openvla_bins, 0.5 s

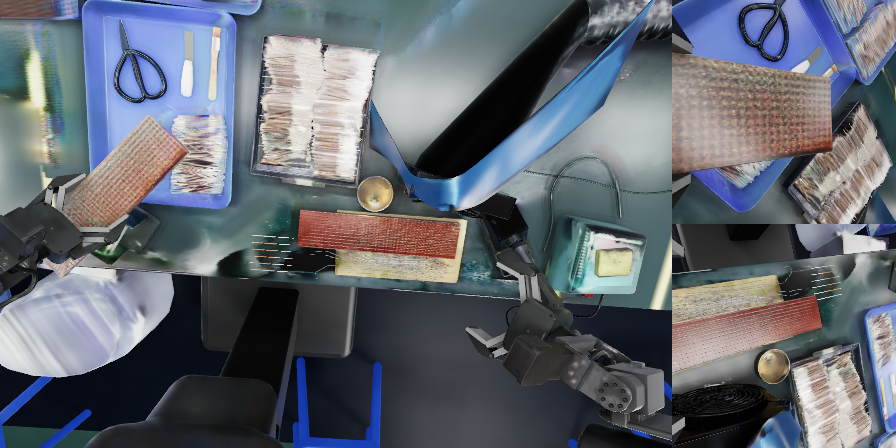R 219 105 611, -52 -39 76, 33 -91 -24, 104. L -383 -44 667, 47 -60 64, 67 72 18, 84. Camera 797, 1 25 -97

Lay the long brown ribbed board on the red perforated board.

128 128 128 128 128 128 250 176 137 137 126 119 162 166
